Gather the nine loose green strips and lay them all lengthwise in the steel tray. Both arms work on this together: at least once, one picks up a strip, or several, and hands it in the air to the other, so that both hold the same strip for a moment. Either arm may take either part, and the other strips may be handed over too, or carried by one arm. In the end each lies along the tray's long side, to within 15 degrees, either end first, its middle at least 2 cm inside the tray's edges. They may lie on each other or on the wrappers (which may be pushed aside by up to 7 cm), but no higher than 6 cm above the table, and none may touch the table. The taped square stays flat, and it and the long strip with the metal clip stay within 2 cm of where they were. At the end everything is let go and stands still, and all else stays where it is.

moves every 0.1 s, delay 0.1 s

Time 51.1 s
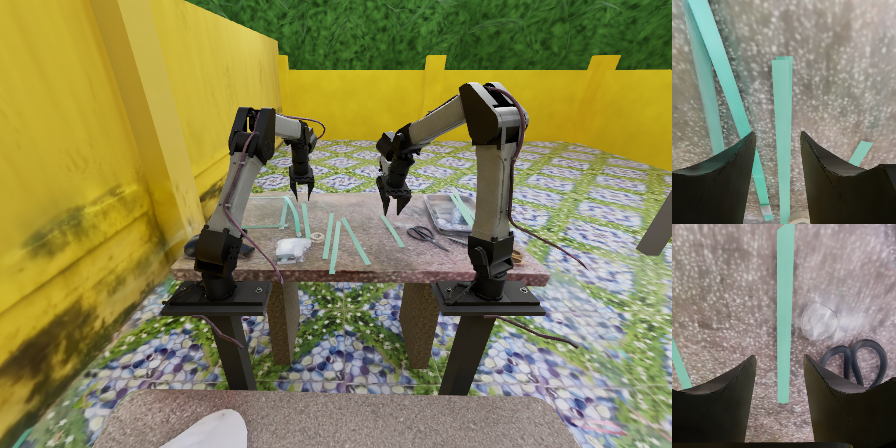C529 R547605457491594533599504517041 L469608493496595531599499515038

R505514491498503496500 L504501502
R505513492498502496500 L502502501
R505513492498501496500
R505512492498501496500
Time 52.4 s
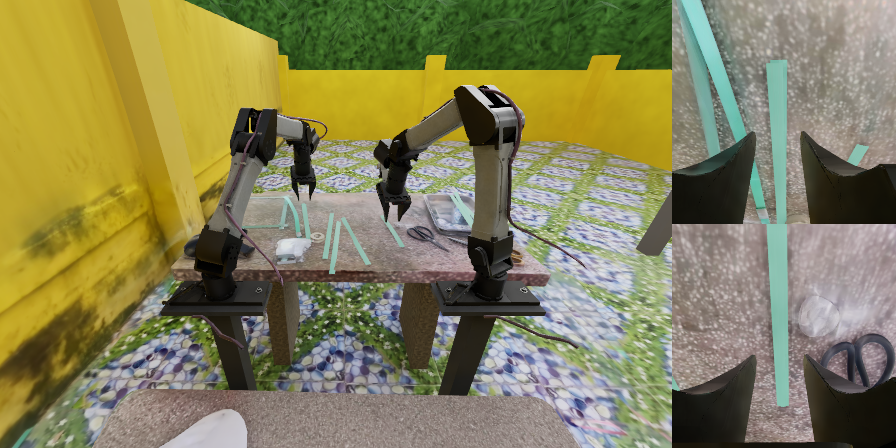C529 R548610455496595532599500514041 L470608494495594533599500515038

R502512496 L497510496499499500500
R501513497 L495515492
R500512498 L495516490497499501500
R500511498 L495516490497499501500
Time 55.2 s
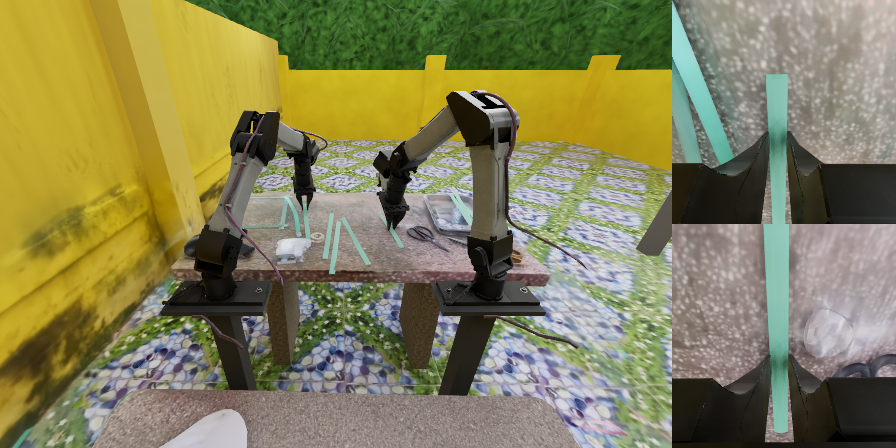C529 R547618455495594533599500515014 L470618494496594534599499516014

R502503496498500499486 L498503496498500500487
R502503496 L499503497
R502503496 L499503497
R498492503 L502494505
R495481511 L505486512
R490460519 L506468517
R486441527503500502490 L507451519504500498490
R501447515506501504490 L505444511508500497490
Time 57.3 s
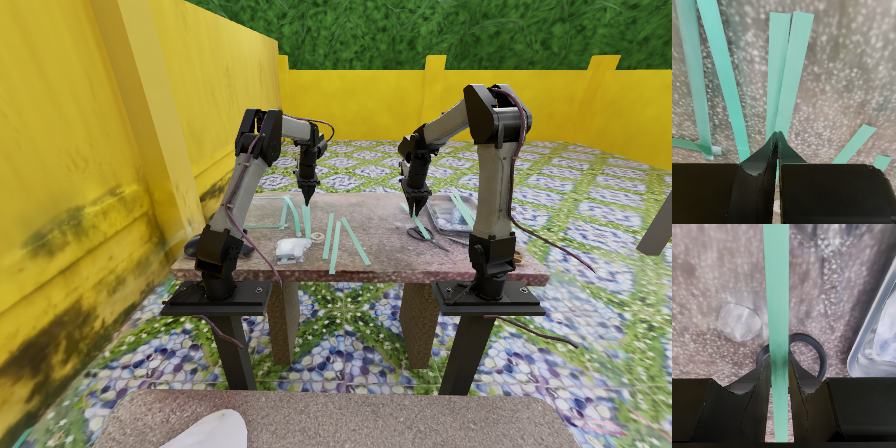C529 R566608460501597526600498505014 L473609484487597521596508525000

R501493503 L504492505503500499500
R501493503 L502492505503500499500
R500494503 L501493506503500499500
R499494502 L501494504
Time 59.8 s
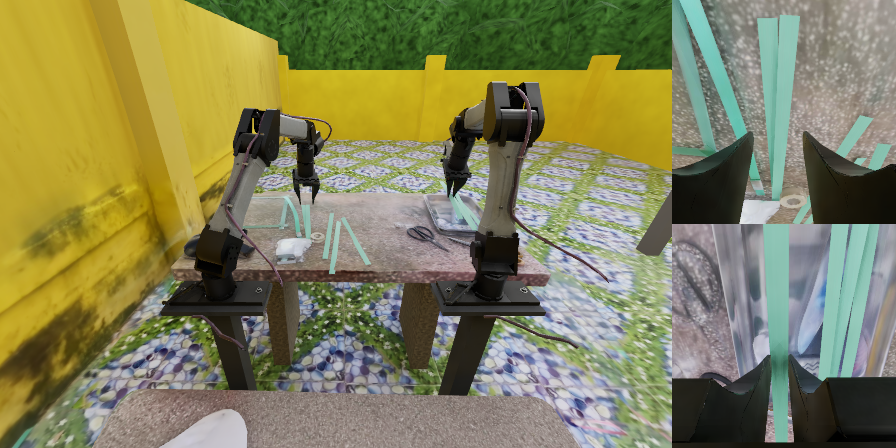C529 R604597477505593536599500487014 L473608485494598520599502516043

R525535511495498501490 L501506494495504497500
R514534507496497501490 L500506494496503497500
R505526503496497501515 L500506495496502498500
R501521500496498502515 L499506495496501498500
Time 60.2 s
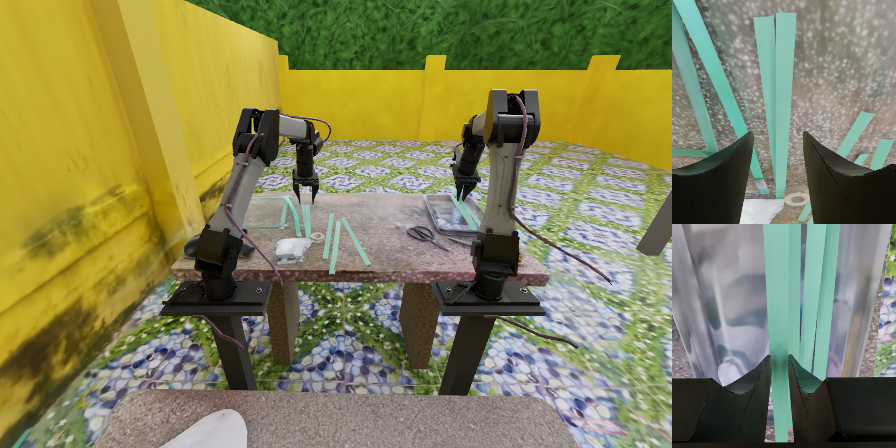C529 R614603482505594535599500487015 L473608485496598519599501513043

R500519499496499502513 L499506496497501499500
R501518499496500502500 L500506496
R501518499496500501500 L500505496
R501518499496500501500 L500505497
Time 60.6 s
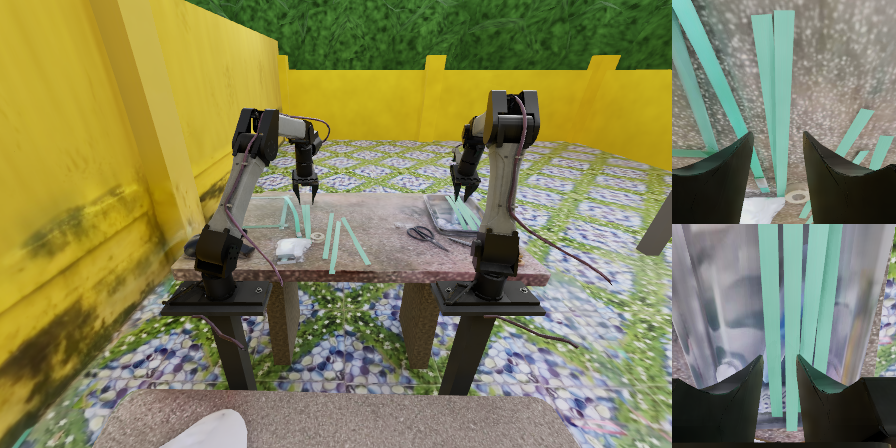C529 R614604482504594535599500488028 L473608484498598518599500512043

R500515498496500501500 L499505497
R500509498 L499505498
R500503499 L499504499
L500502501
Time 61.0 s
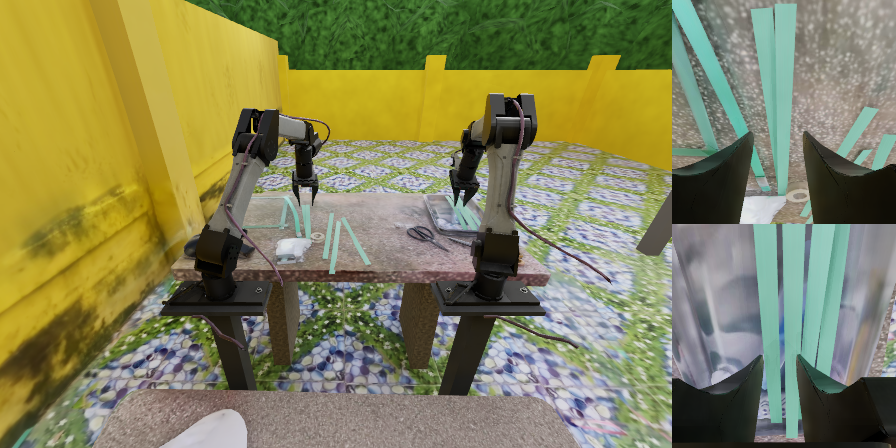C529 R614608482503595531599501488028 L473609483498599516599500512043

hold
hold
hold
hold
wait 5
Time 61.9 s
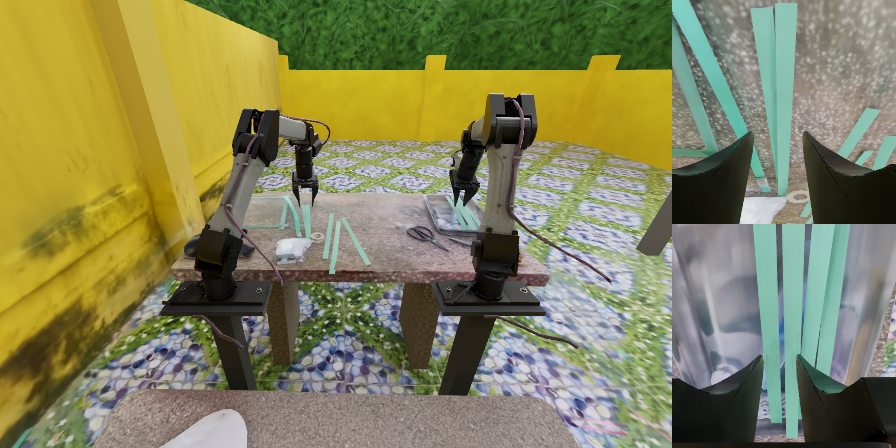C529 R614608482503595531599501488028 L473610483498599516599500512043

L501498501
L501498501
L499505500500499499500
L498512498
L497517497
L496518493497498501500
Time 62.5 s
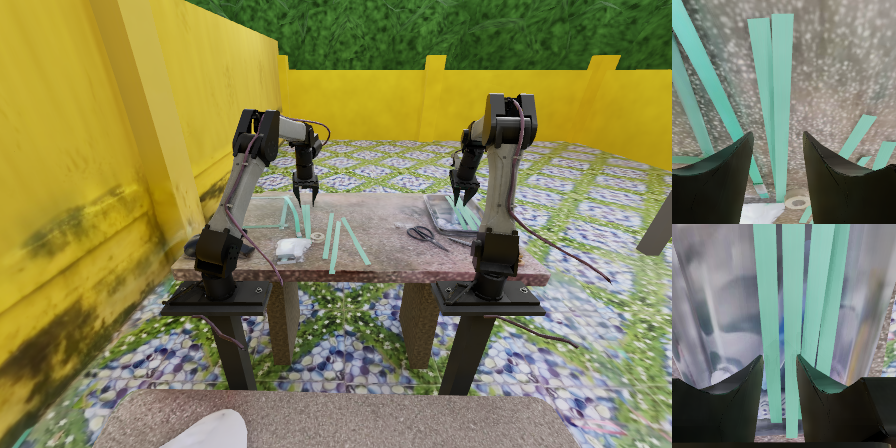C529 R614608482503595531599501488028 L473612484498598518599499512043

L497514495
L498514497
L497517495
L497517494
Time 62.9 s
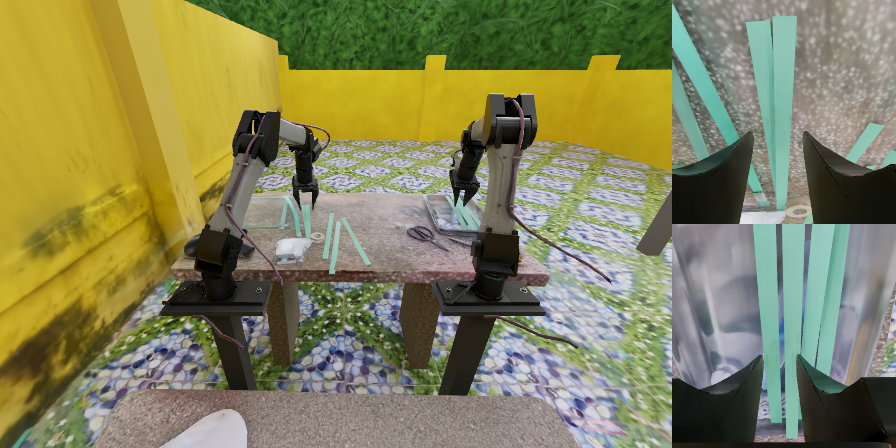C529 R614608482503595531599501488028 L473615484498598518599499512043

L497516494
L497515494
L497513494
L497510494
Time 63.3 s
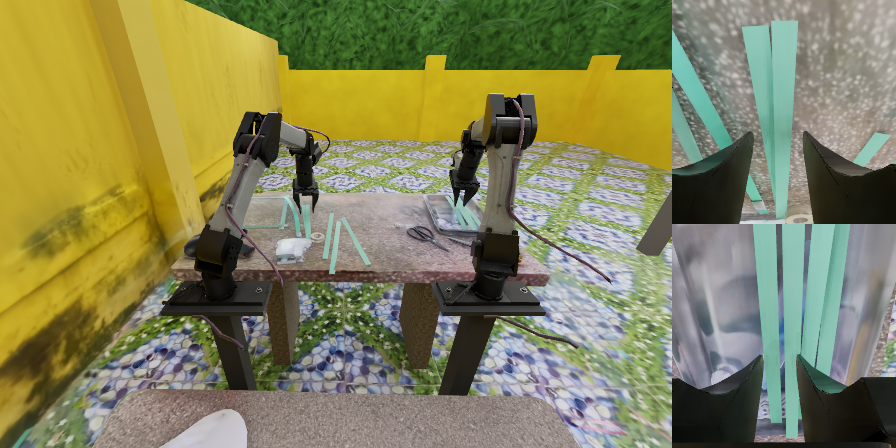C529 R614608482503595531599501488028 L473618484498598517599499512043

L497508495
L497508495
L498507495
L497507495
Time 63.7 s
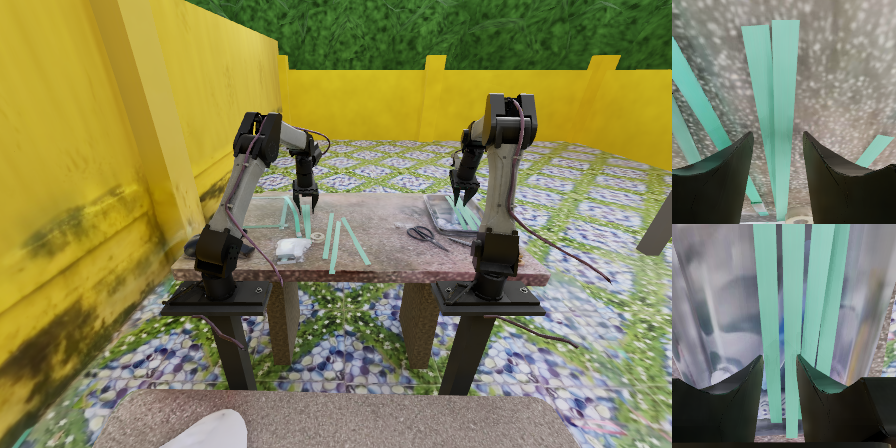C529 R614608482503595531599501488028 L473618484498599517599500512043

L498505496
L498504497
L499504497
L499504497
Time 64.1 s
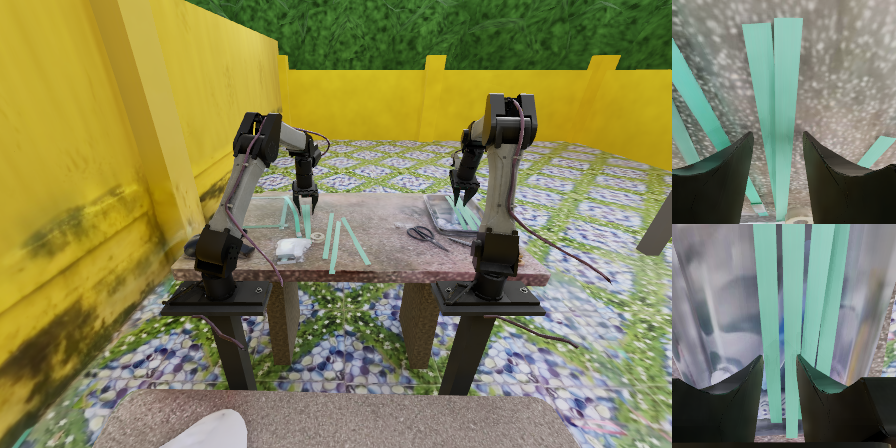C529 R614608482503595531599501488028 L473619484499599516599499513043

L499504497499500500460
L499504497499500500460
L499504496499500501479
L498501496499500501487
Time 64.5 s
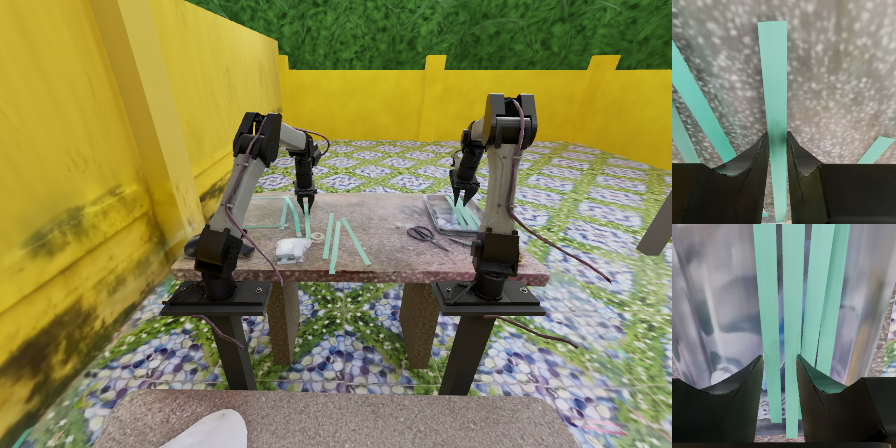C529 R614608482503595531599501488028 L473619484499599517599499513014

L498501496499500501487
L499501496499500501487
L499501496
L499501496
L499501496
L499501496
L499501496
L499501496
L499501496
L499501496
L498499500
L498498504
L497494512
L496490521
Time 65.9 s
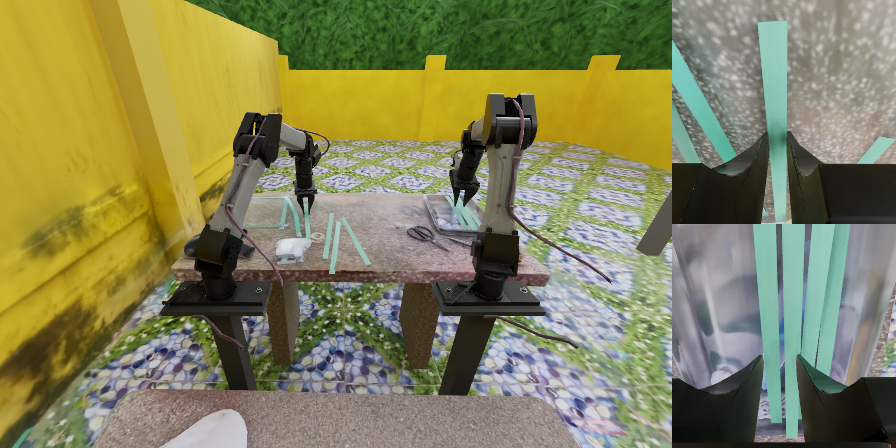C529 R614608482503595531599501488028 L473619484499599515599499513014

L496479519
L498467514
L504456507504502499490
L508452504505502499490
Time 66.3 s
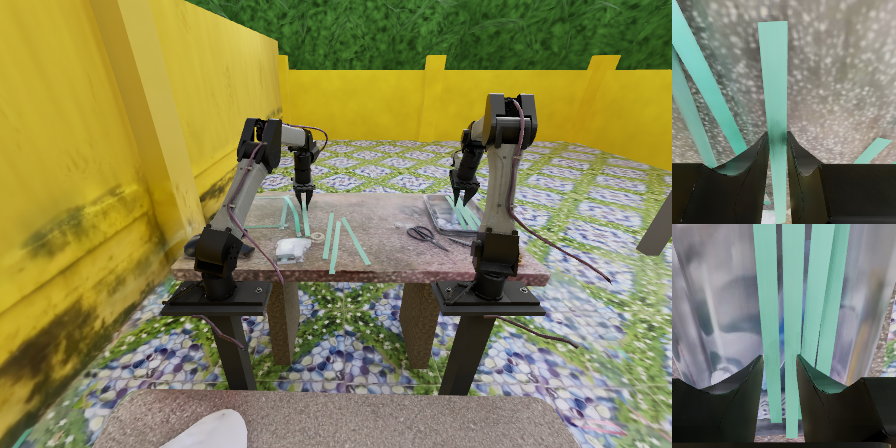C529 R614608482503595531599501488028 L471614486497599511599501515014

L516460495505496499490
L523467489505489499490
L531472481505484499490
L534471475505482500490
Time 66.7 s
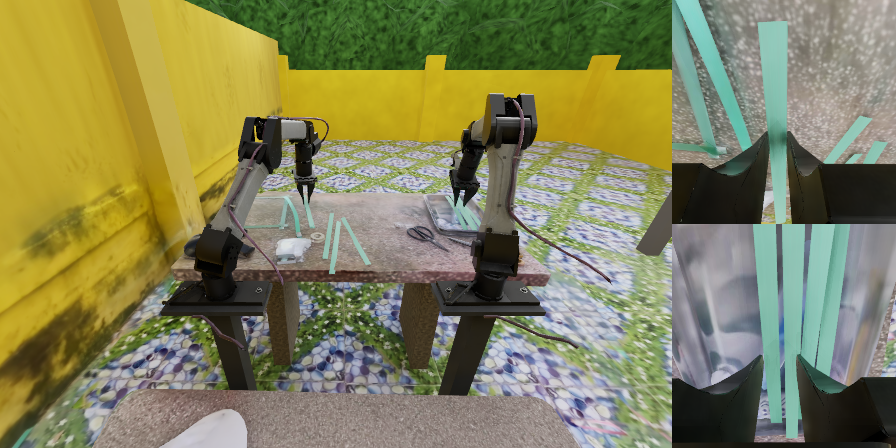C529 R614608482503595531599501488028 L474609484497599511598501521014

L533470474506480500490
L531470475507478500490
L530472475507477500490
L531473477507477500490
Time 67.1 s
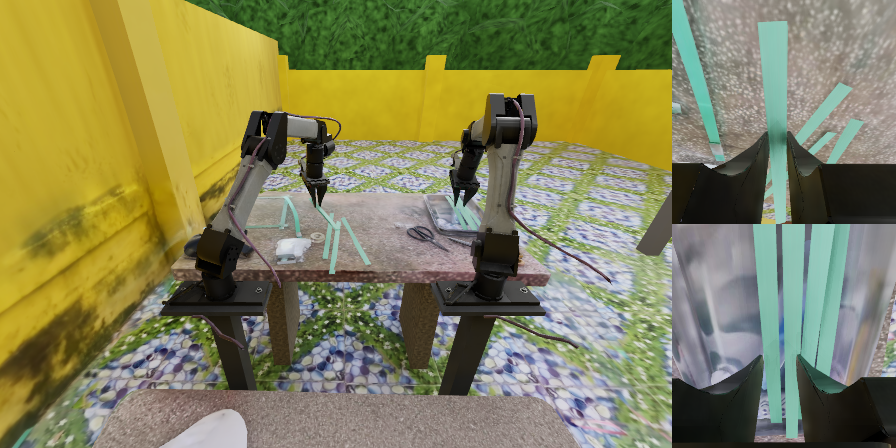C529 R614608482503595531599501488028 L484607474493599508592503538014

L531474477507477500490
L531474476507477500490
L530474475507477500490
L530474476507477500490
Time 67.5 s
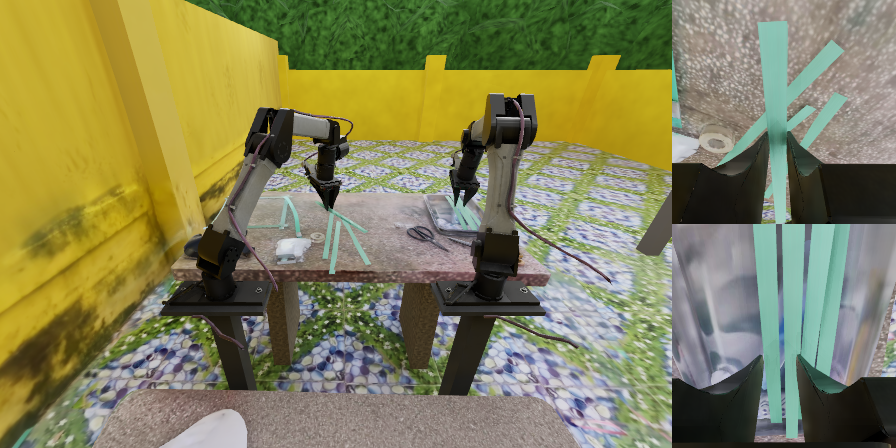C529 R614608482503595531599501488028 L495606466490599507582504557014

L529474476507477500490
L528475477507477499490
L525475481507480499490
L521475484507483499490
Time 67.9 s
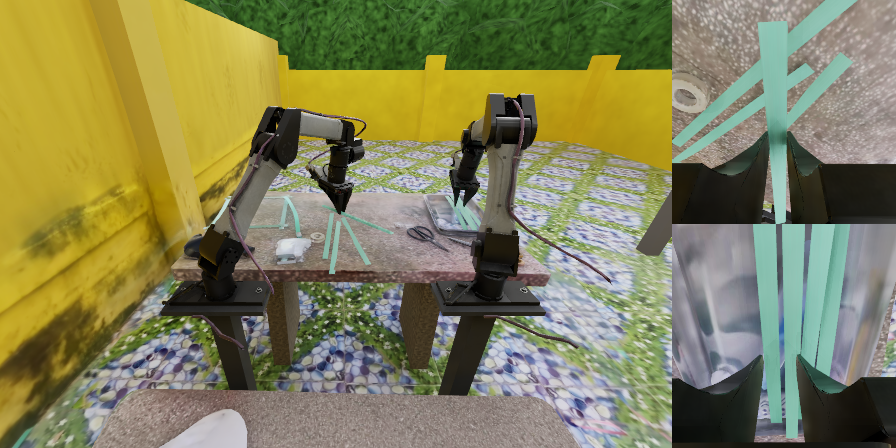C529 R614608482503595531599501488028 L504605457486599505569506572015

L515476490507487499490
L512476495508490498490
L508476499507494498490
L505476501507497498490
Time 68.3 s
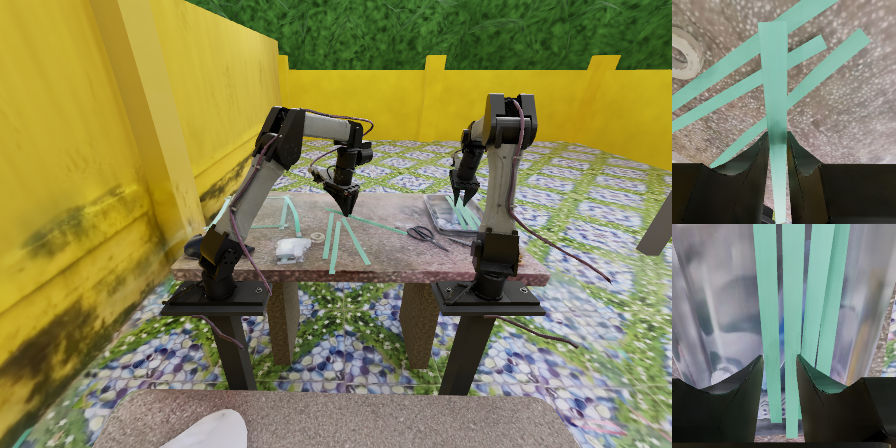C529 R614608482503595531599501488028 L509605452484599504559506581015

L503476502507499498490
L504476502507500498490
L504476502506501498490
L504476502506501498490
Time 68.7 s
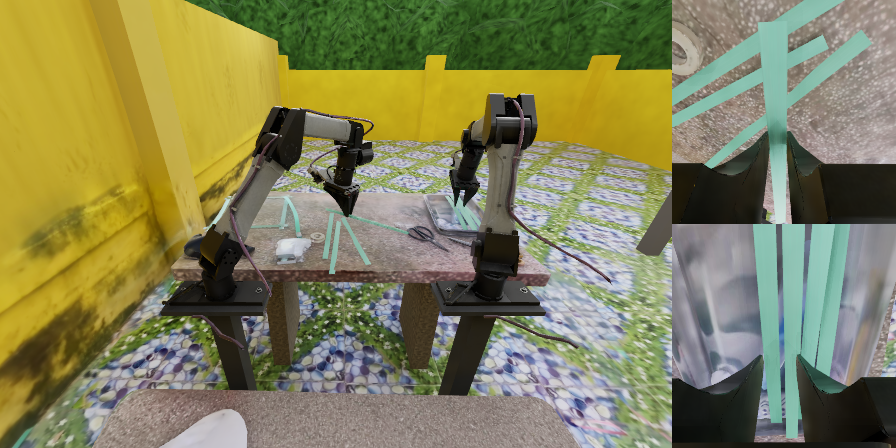C529 R614608482503595531599501488028 L509605452484599504556506583015

L504477502506501497490
L503482503505501497490
L502490502503500498490
L501499502
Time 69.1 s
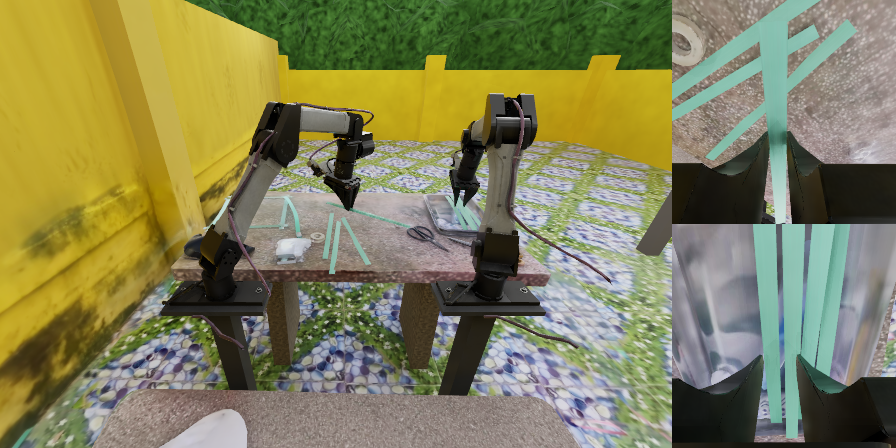C529 R614608482503595531599501488028 L510599453486599509557500582015

L500504501
L501504500
L500504500
L500504500
L500504499
L500504499
L500504499
L499503499
L499503499
L500503499
L500503499
L500503499
L500503500
L500503499
L500503500
R501490507500500500512 L500503500
R501480514500500500512 L500503500
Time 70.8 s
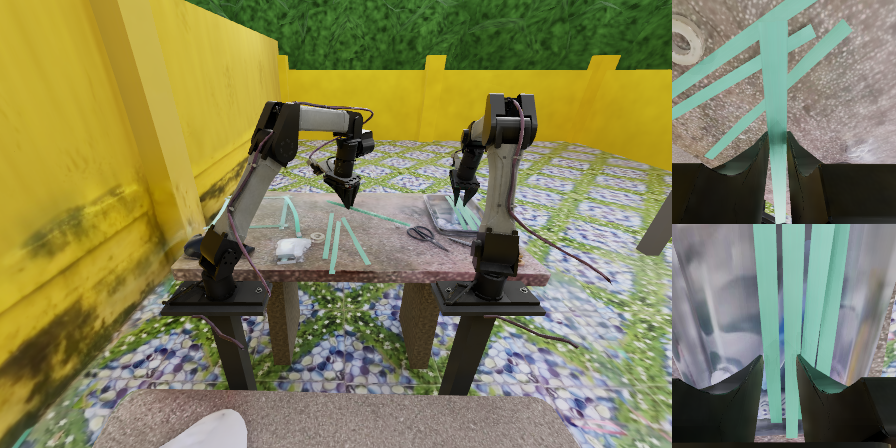C529 R614608481503595530599501488031 L510598453486599510557500582015

R488469508506492501506
R474463499512485503500
R453461473515475505500
R436454459519467507500
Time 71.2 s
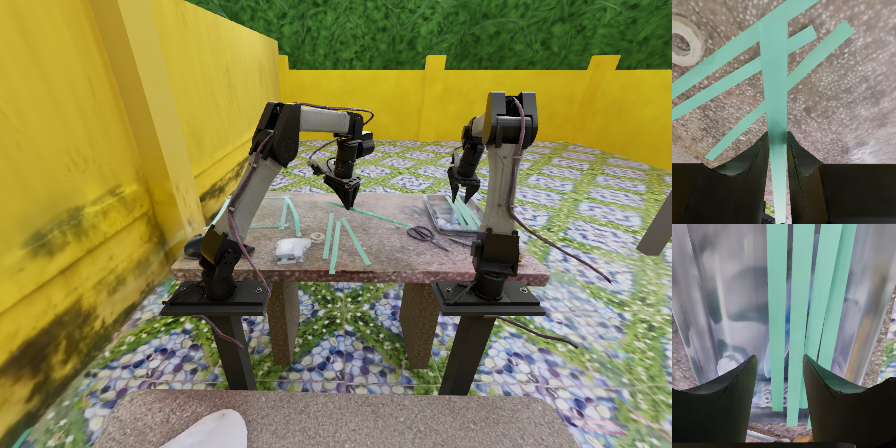C529 R611604479499595532600503494040 L510599453486599509557500582015

R425454453521462508500
R423461453521461508500
R424472454520461509500
R424480455519461509500
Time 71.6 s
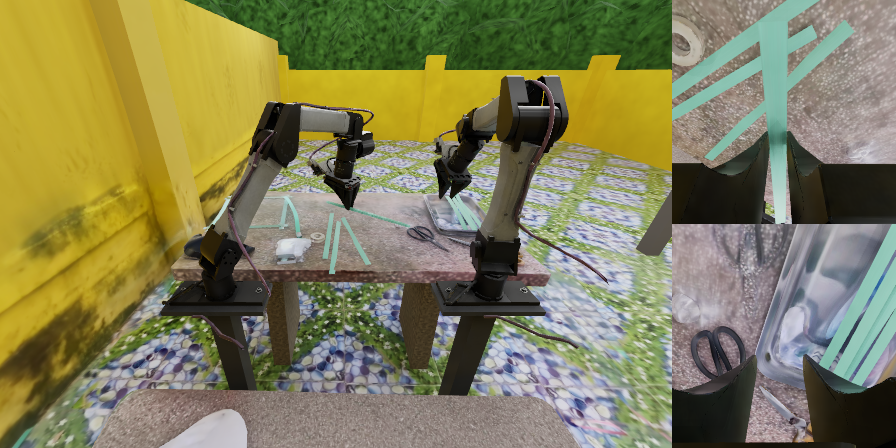C529 R589592463478586546595508530040 L510599453486599509557500582015

R423484455519461509500
R422487454519461509500
R425490453517465508500
R429492453515469508500
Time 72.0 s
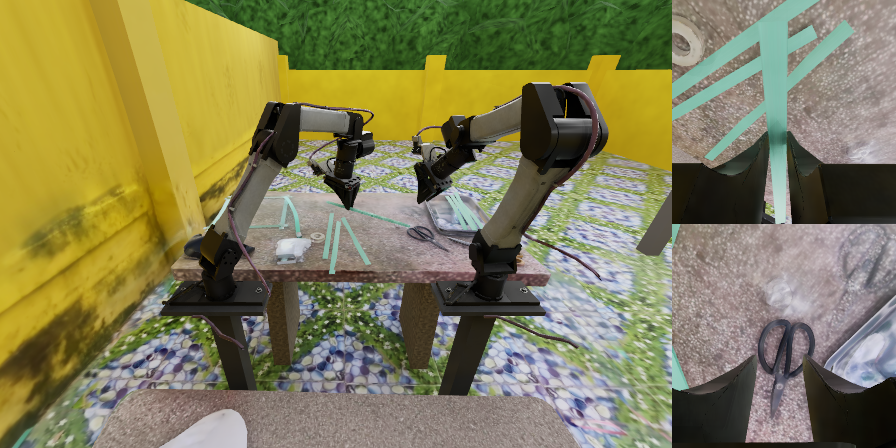C529 R565589448453574548575506566040 L510599453486599509557500582015

R440494459509480506500
R451496465504490503500
R466497476
R479498485500504501500
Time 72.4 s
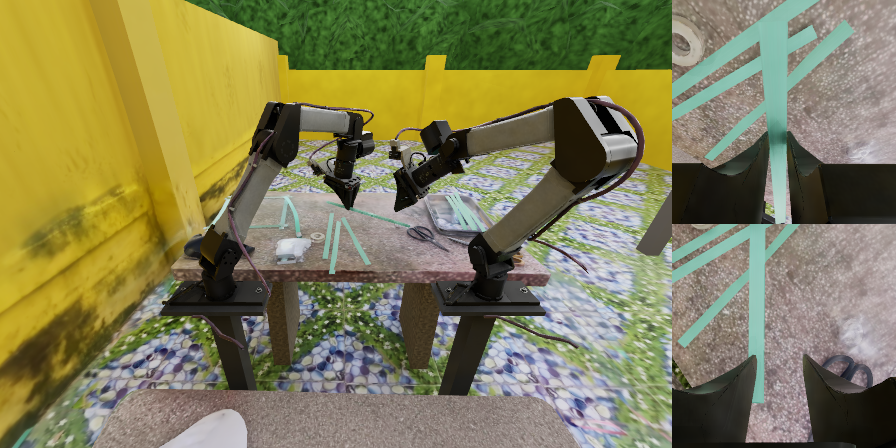C529 R544588434437567540555502584040 L510599453486599509557500582015

R492498495501506501500
R498497499501505500500
R500496501501504500500
R499495501
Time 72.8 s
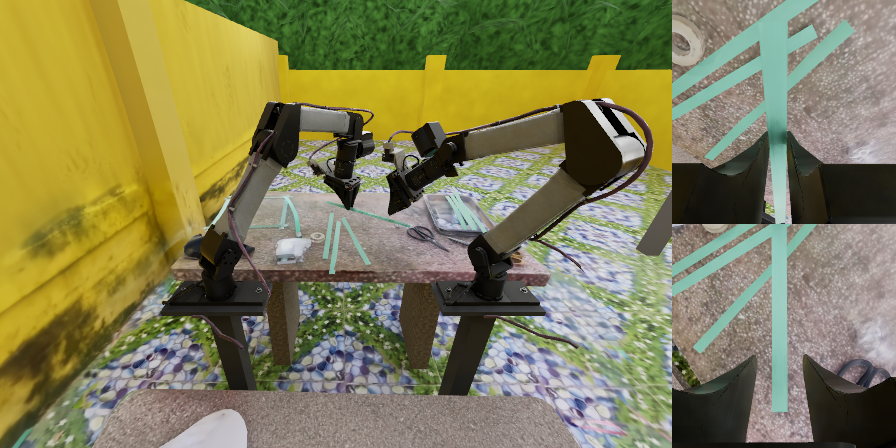C529 R541589432438567541557502582040 L510599453486599509557500582015

R499495501
R498494500
R499494500
R499495501
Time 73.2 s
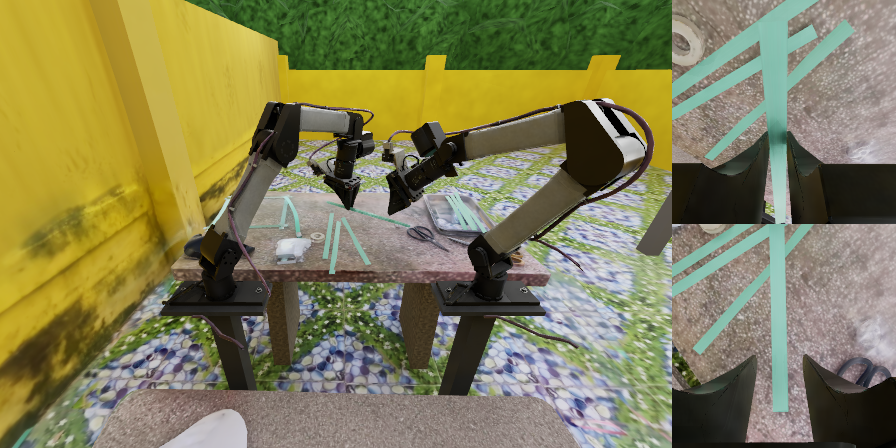C529 R541589432439567542558502581040 L510599453486599509557500582015

R499497501
R499498501
R499498501
R499498501
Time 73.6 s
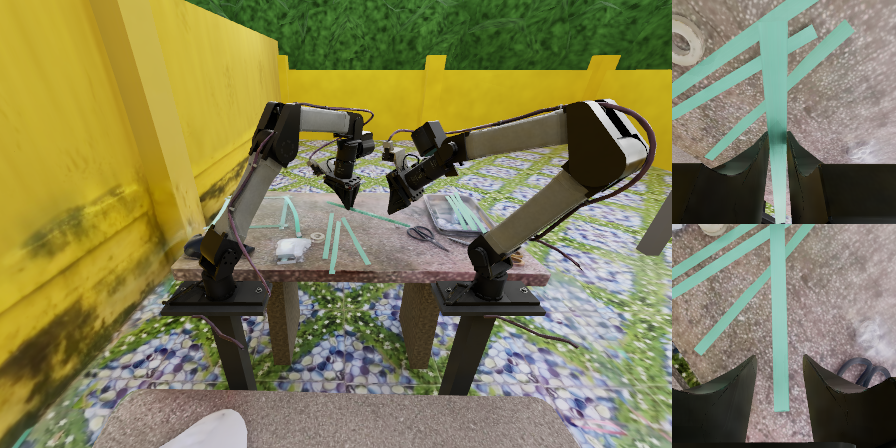C529 R541588432439567543559502581040 L510599453486599509557500582015

R499498501
R499498501
R499498501
R500498501
R500498501
R500498501
R500498501
R500498501
R500498501
R500498501
R500498501
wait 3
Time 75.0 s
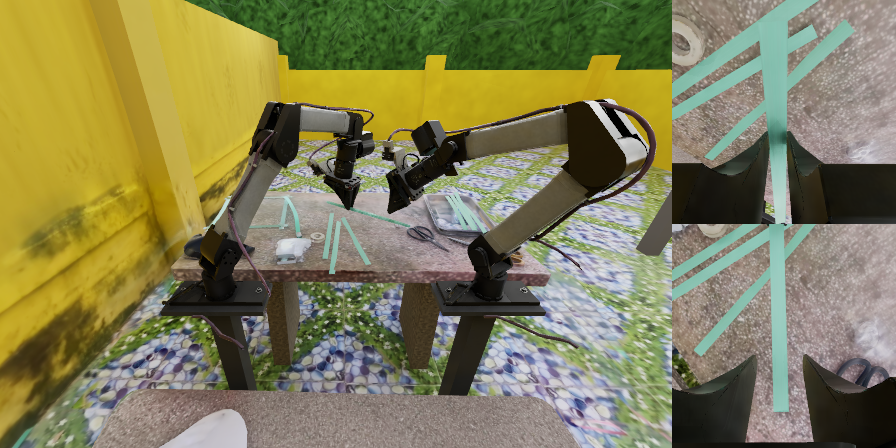C529 R540588432439566543559501581040 L510599453486599509557500582015

hold
R496507502
R493514504
R491523505499499500500
R491536501496498498500
R494541496494499496500
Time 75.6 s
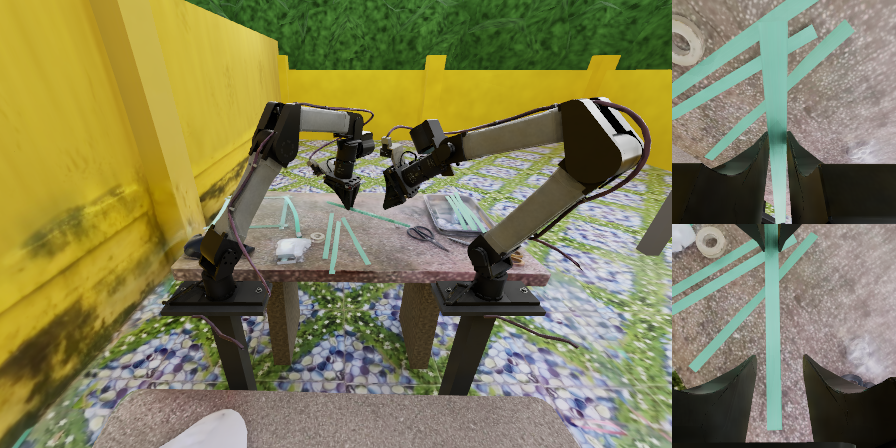C529 R537587436436561547558499581040 L510599453486599509557500582015

R496538493493499496500
R500529492494500496500
R503523492495500497500
R503521492495500497500
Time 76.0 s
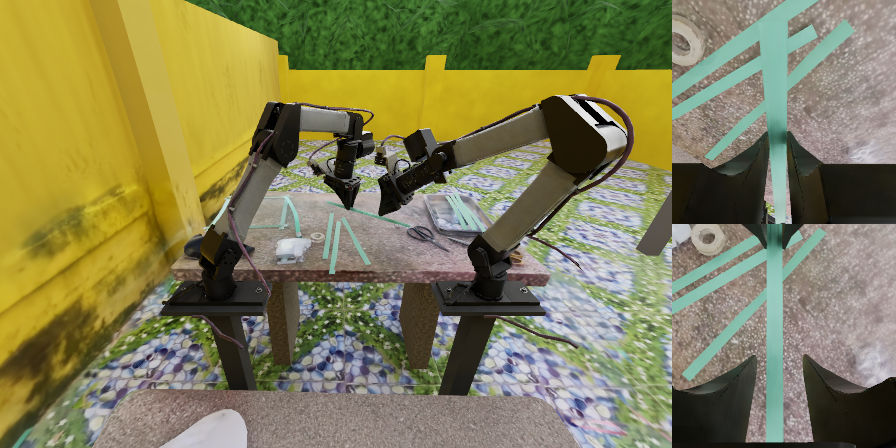C529 R535592437436563544557500582040 L510599453486599509557500582015

R503520492495500497500
R504520492495500496500
R504520492496500497500
R503516493496500497500
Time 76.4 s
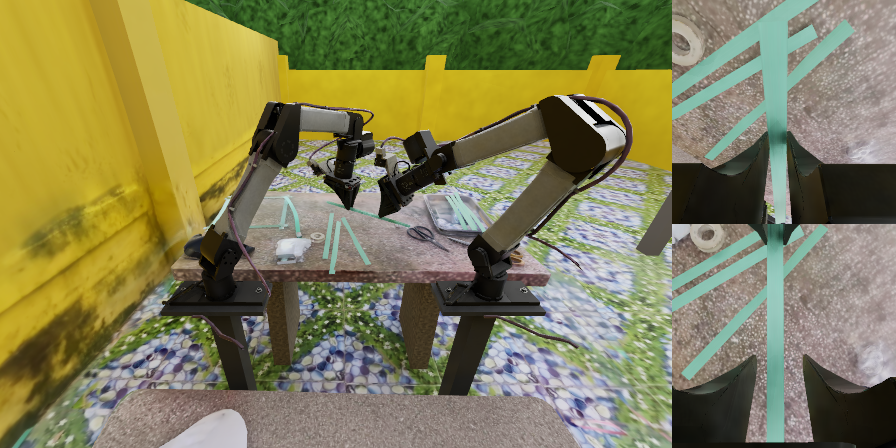C529 R535594436436564544557500582040 L510599453486599509557500582015

R502510496498500498500
R501504499
R501502499
hold
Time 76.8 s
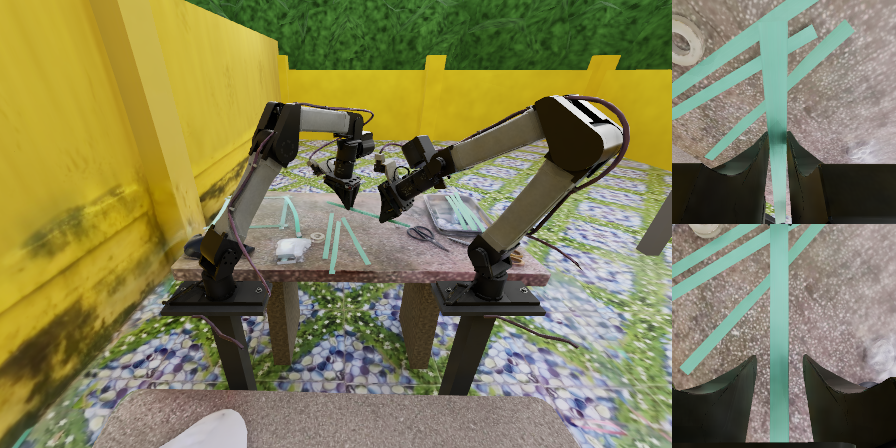C529 R536597435438566542557501582040 L510599453486599509557500582015

hold
hold
R500500500500500500460
R500500500500500500460
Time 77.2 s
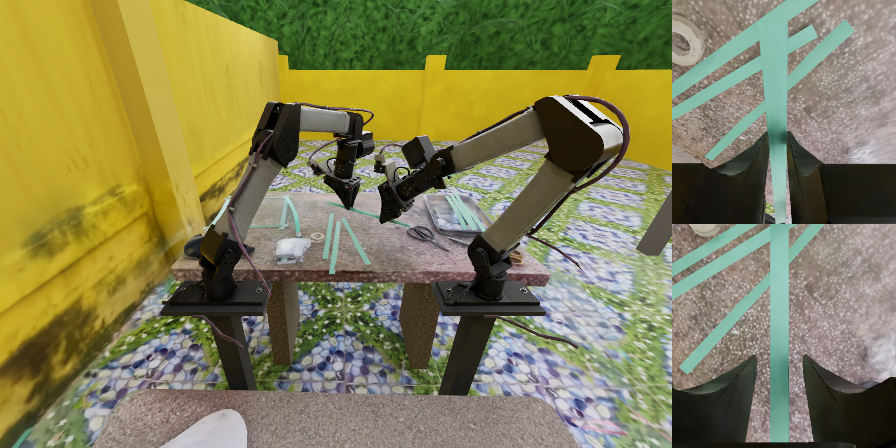C529 R536597435438566542557501582029 L510599453486599509557500582015

R500499500500500500482
R500499500500500500486
R500499500500500500486
R500499500500500500486
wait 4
L500500500500500500533
L500500500500500500533
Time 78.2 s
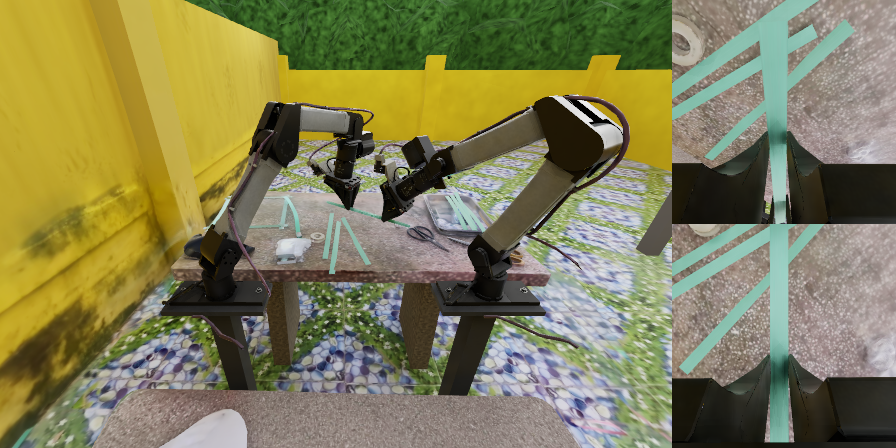C529 R536597435438566542557501582015 L510599453486599509557500582018

L500500500500500500525
hold
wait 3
L497492503
L493484506
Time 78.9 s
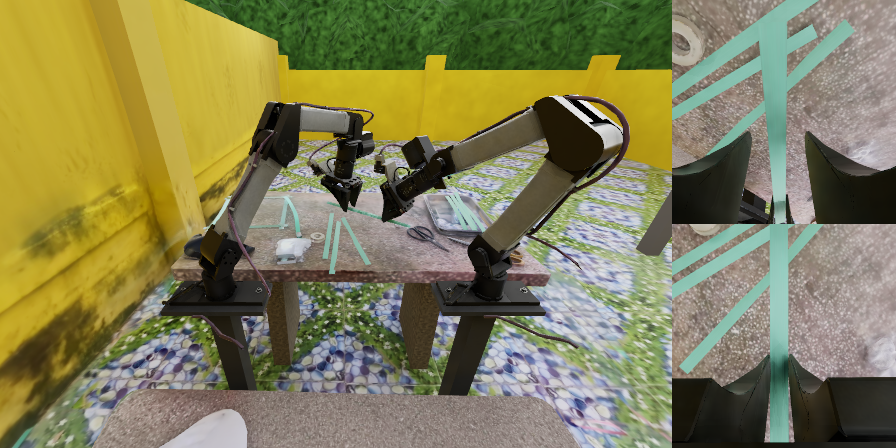C529 R536598435438566542557502582015 L510599453486599509557500582046

R509499496 L482472509501503500500
R518499490 L470464512502506500500
R537499496501508501490 L455468520504517500500
R551501504501515501490 L448469526508527500500
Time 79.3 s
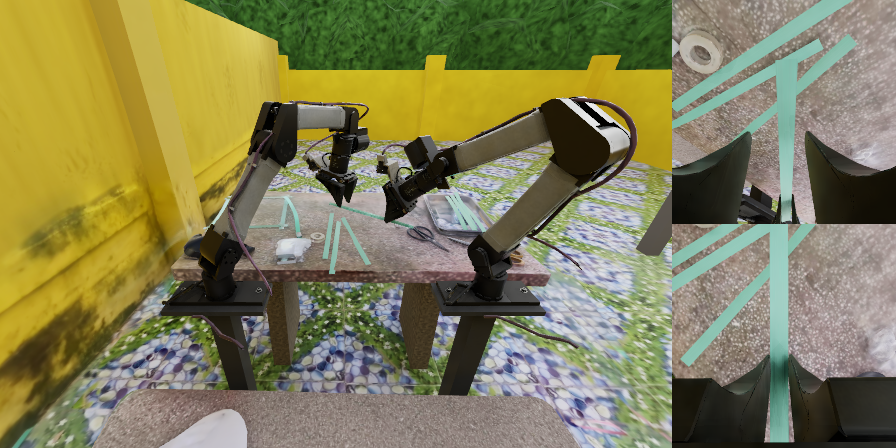C529 R539597433439567543559502581015 L503595454484598506559504581046

R564504519501525500490 L437471524510536501500
R569505529500530500490 L430476518509540504500
R573507535499534500490 L427481514508543506500
R575508538499536500490 L426483513508544507500
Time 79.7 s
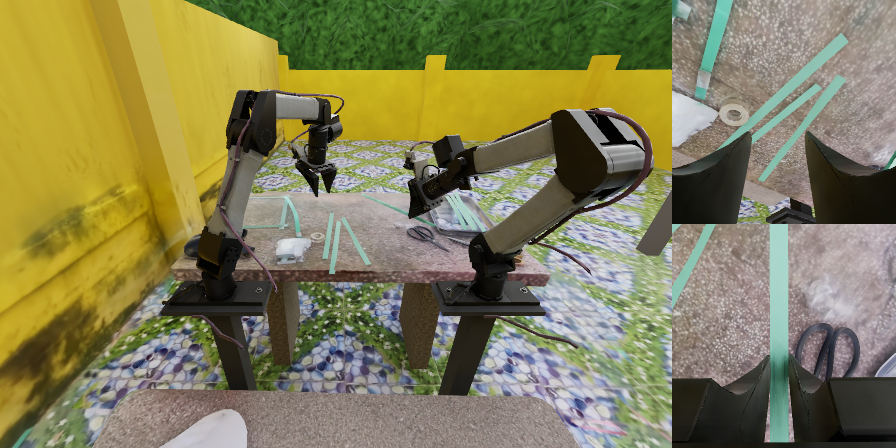C529 R560597440454566560580501561015 L485590464490598518579497561046

R576509539498537500490 L430484511507543507500
R577507539498539500490 L436483509506542507500
R576502542500538500490 L448484506505538505500
R575498544502537500490 L458486505505534504500
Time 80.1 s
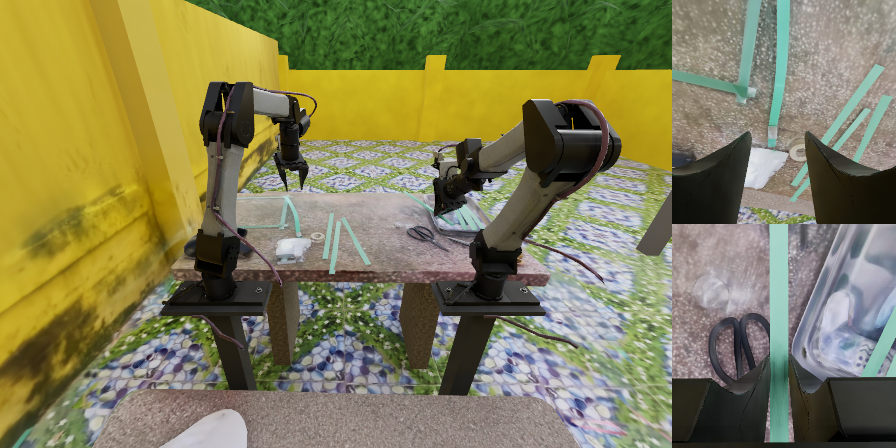C529 R585601452481568571597502524015 L463589470493596527596498529046

R564506536502530500490 L471487502505527502500
R553513528501524500490 L480487501504522501500
R536516517500515500490 L490487498504515500500
R526515513500509500490 L496487498504509499500
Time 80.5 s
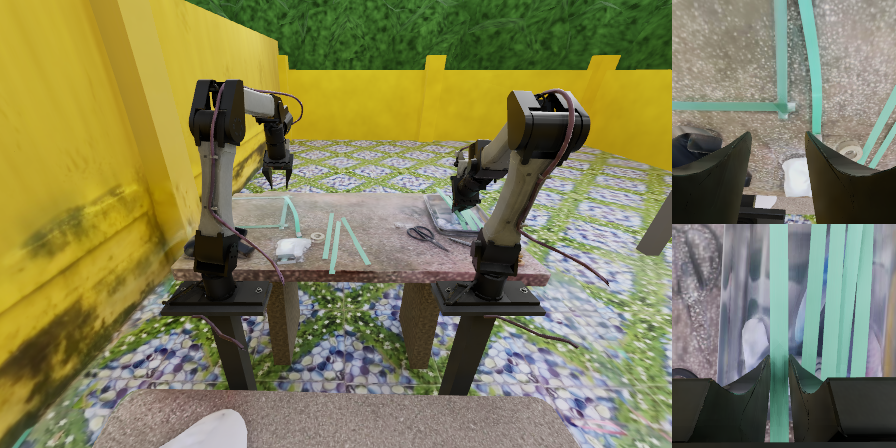C529 R603605463503568573600501495015 L452588472497595530600501506046

R516506509502504500515 L499487497504505499500
R511501507502502500515 L500486498504503499500
R507497505502502499513 L500487498504502499500
R506497504 L500487498504501499500
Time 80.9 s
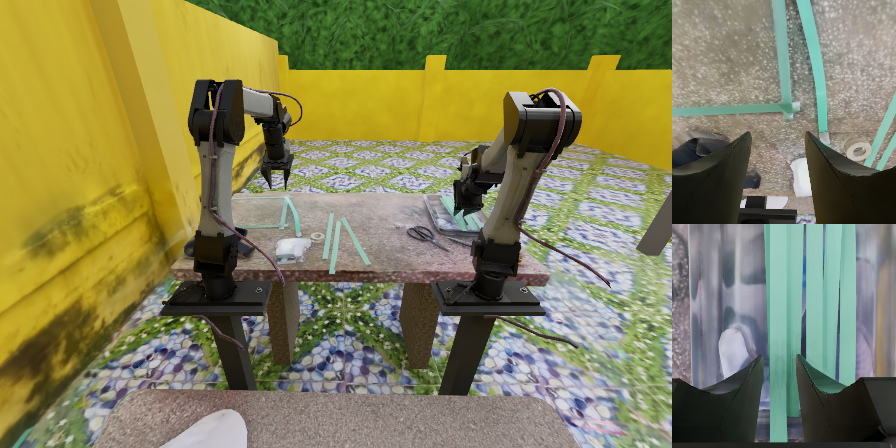C529 R607608464506568573600501490028 L452588472499595530600501500046

R506497504 L500489498503501499500
R506497504 L500493499
R505498504
R504498503
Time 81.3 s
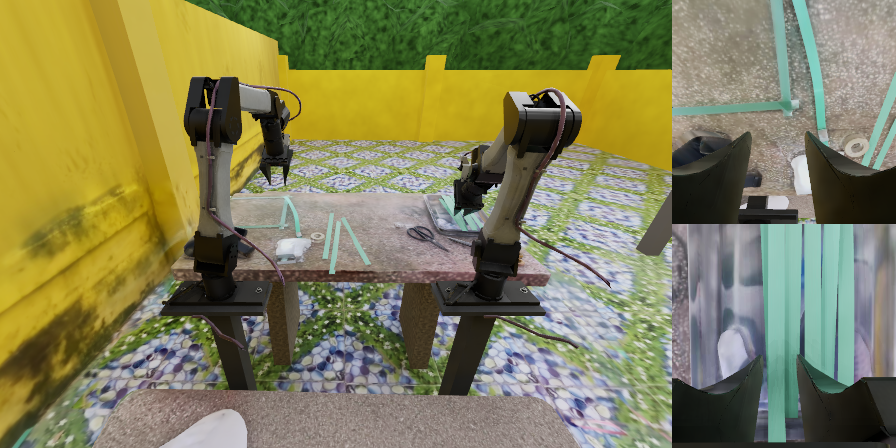C529 R607608465507567574599501490029 L452585472500594533600500499046

R503499502
R502499501
hold
hold
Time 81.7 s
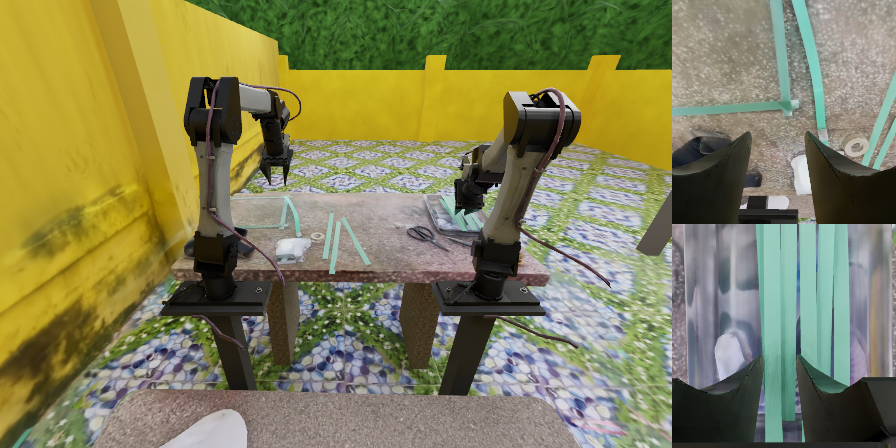C529 R608607465508567574599501489029 L452585472500594533600500499046

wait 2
R499491506
R497482512
R475482498496499501500
R454488481492499501500
R432494469490499501539
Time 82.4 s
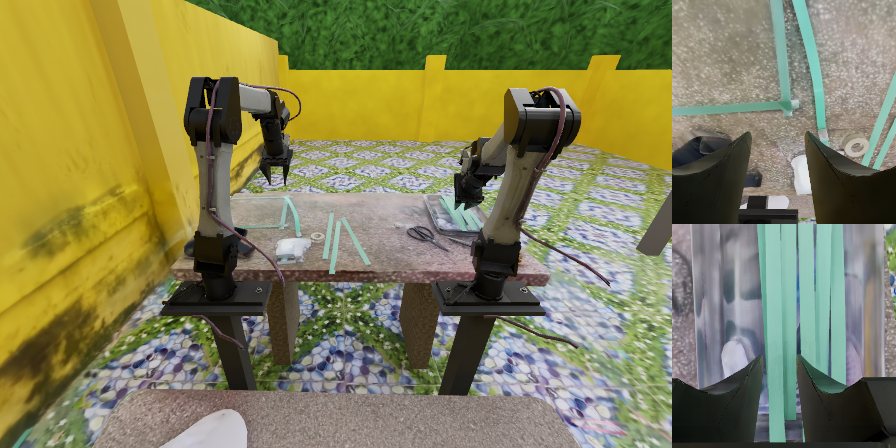C529 R605604466507570571599501489029 L452585472500594533600500499046

R427491470492501501539
R426494470491503501522
R428495472490505501500
R428491477492507501500
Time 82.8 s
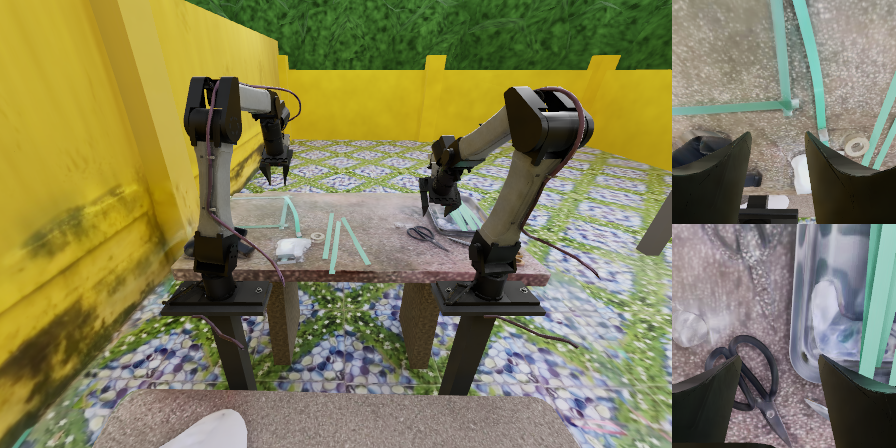C529 R579604455502581558600499497067 L452585472500594533600500499046

R428494479492508501500
R427500477490508501500
R427501476490508502500
R425500476490507502500
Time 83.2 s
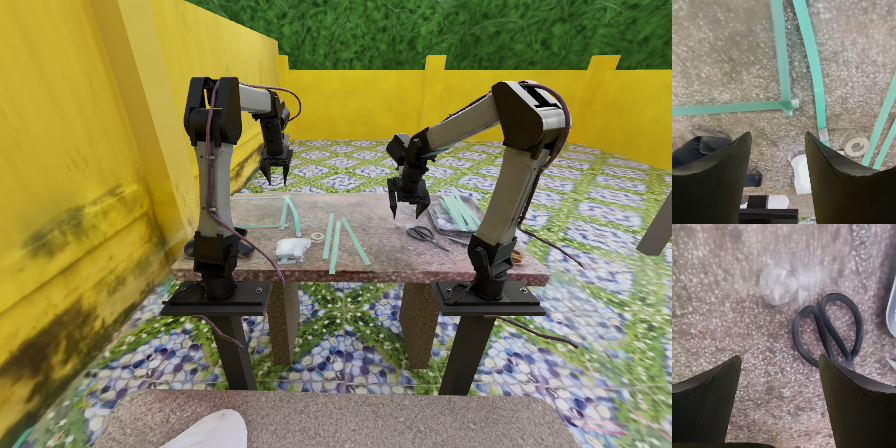C529 R553603447503588547600498497067 L452585472500594533600500499046

R424500475490507503500
R423501474489506503500
R422502473489505503500
R423504472488505503500
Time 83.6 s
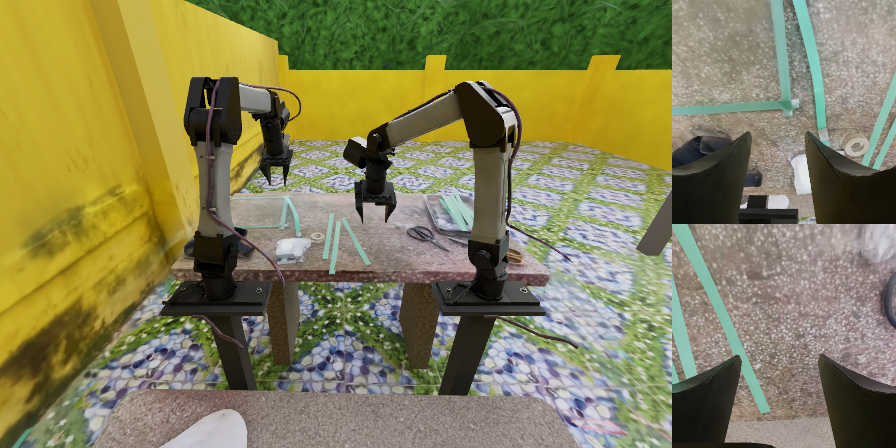C529 R527602440504594535600497496067 L452585472500594533600500499046

R425506470488504503500
R438512473490503503500
R450518476492503503500
R468519480494502501500
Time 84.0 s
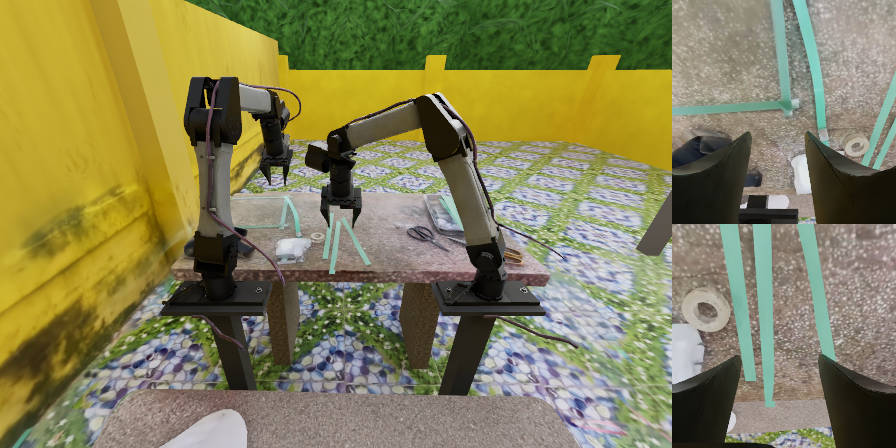C529 R503605434502596526600500494067 L452585472500594533600500499046

R480519484495502500500
R491512487496501499500
R497507489497500499500
R499503491
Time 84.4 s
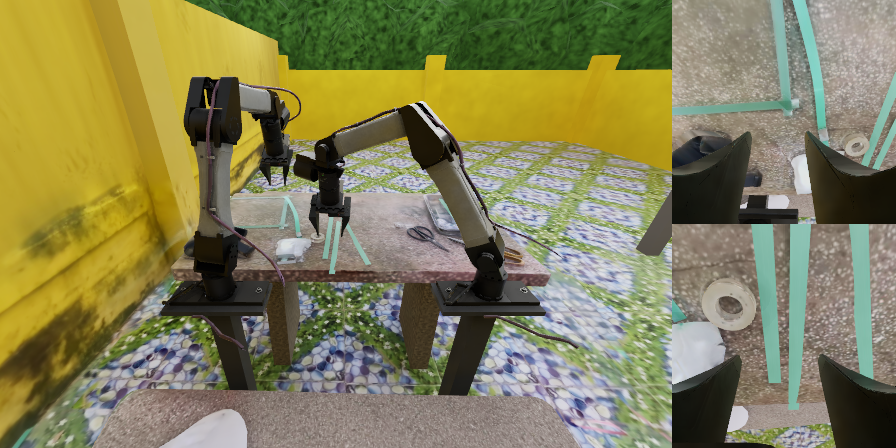C529 R497609431502597523600500492067 L452585472500594533600500499046

R500503490
R500503490
R500503490
R500503492
R501502494
